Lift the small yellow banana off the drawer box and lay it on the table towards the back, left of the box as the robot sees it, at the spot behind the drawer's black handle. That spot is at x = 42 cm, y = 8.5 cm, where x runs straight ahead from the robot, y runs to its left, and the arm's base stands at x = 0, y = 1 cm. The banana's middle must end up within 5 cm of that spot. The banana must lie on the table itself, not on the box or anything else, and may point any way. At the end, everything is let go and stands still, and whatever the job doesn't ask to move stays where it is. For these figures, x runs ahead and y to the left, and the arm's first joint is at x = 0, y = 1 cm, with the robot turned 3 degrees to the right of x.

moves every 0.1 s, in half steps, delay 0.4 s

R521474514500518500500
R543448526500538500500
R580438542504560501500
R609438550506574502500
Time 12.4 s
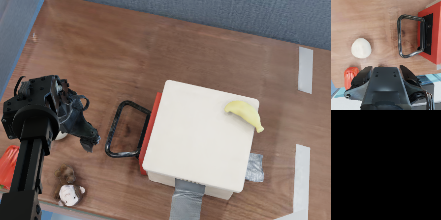C567 R466672310506600500407506537052

R631450546505586503500
R640460536503594503500
R646476521501598504500
R648480511503600505500
R640494494501596504500
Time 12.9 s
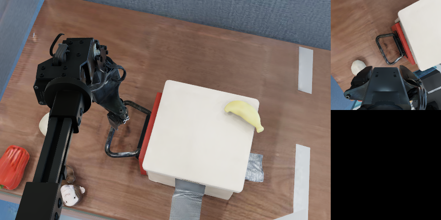C567 R482660318507600499430505571052

R628504487501592502500
R600516482503582505500
R580524480503572505500
R550526484501554502500
R530528489501540502500
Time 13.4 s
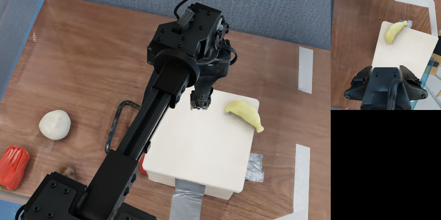C567 R516654322504600498507502600052

R511516499503520503500
R500506500501506502500
hold
hold
hold
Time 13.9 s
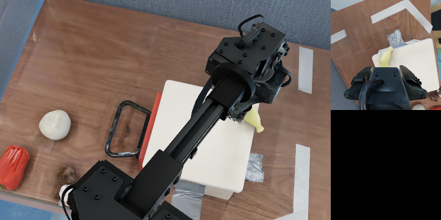C567 R531658318502600498554500584052

R504518499
R505536495
R504540493
R502540492
R500530494
R497524495
R499514496499500504460
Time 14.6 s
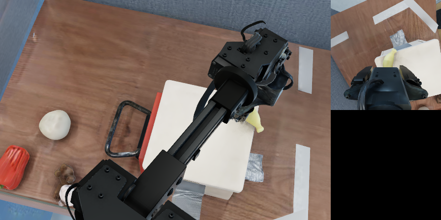C567 R532662319503600500556498583052

R499508496499500504460
R499504498499500502463
R499506496498500501478
R499504496498500501479
R499504498499500502479
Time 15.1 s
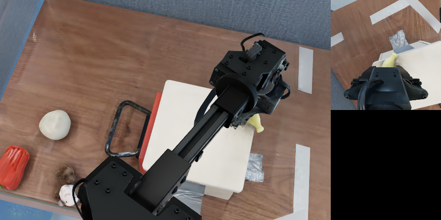C567 R532666319502600500557498582023

R497504497
R499504498
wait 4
R493476502
R488450505
R453442529
R417442554
R387454573505494495490
R368470582505492495490
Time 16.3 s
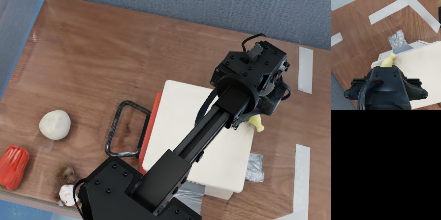C567 R531666317499600496557504582021

R365492579503492497490
R368504576505492497490
R373532571503492497490
R378552568501492496490
R402574556503494497490
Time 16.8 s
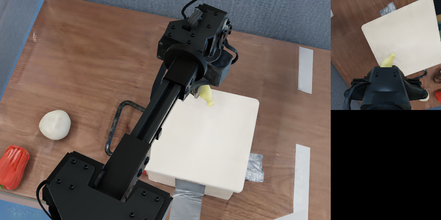C567 R511660328499600497560503580021

R421590545503494497490
R451588526
R472584517
R487566511
R492554508
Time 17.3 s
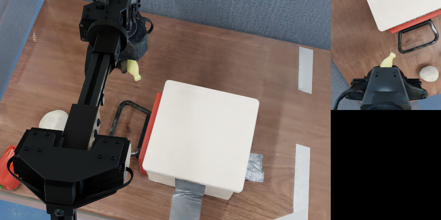C567 R484673343499600498558503581021

R494534507
R493522504
R494508507
R494502507
R495500505
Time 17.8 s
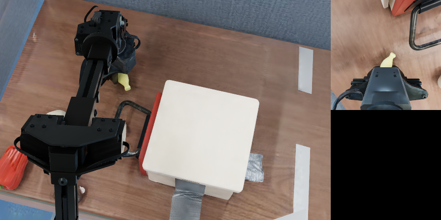C567 R480691347499600499558501582021

R494500507
R495502505
R495500505
R495500503
R496502501
R498502501
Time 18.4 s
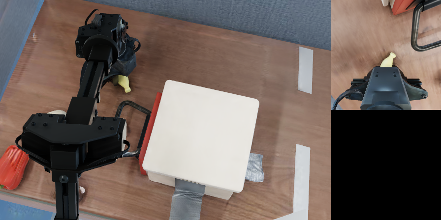C567 R480692347499600500558501581021

hold
hold
hold
hold
R500500500500500500516
R500500500500500500516
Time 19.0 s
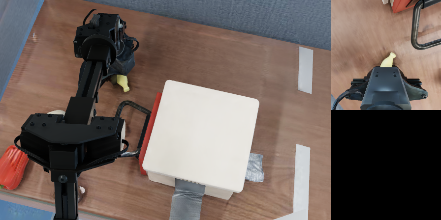C567 R479692347499600500558500581021

R500500500500500500513
R506494502
R508490502
R505492503
R503494503
R504474501500500500516
R502456499500500500516
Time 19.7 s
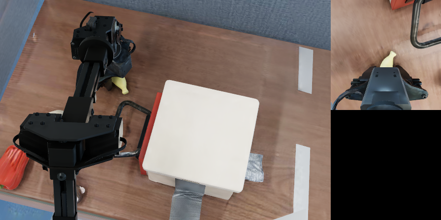C567 R478694347500600499557501582036

R502432501500500500508
R501418502
R501424504
R500430506
R501458504
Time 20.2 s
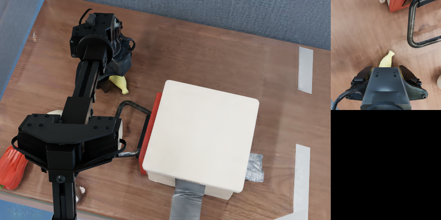C567 R478690346499600497557503582051

R501480504
R502494501
R500494500
R500494500
R500494500
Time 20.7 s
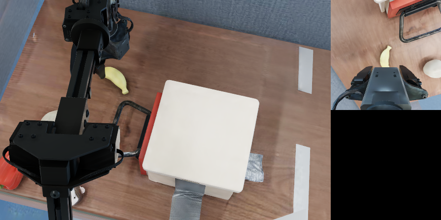C567 R478677346499600497557503582051

R502496501
R501496502
hold
hold
hold
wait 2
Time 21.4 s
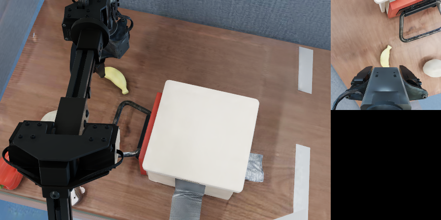C567 R478676346499600498557502582051

hold
hold
hold
hold
hold
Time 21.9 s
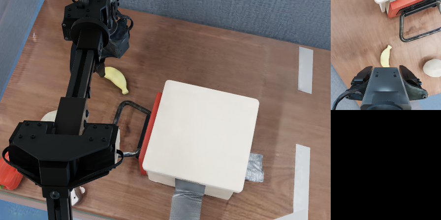C567 R478676346499600498557502582051

hold
hold
hold
hold
hold
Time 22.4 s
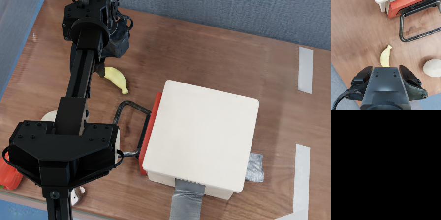C567 R478676346499600498557502582051

done
